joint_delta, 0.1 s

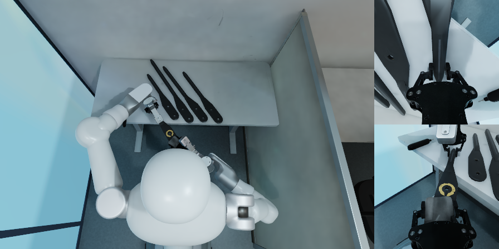R joints 6 35 -51 -118 29 26 -6, 357 48 30, 58 71 -40, 78 -63 0, 58. L joints -97 22 126 -58 -8 -22 -56, 563 200 17, 13 -4 -99, -57 81 -11, 24. Camera -4 -19 1202, 38 0 -93, 5 -100 2

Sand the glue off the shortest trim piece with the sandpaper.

R499501498511497490504482 L500500500500500500500487
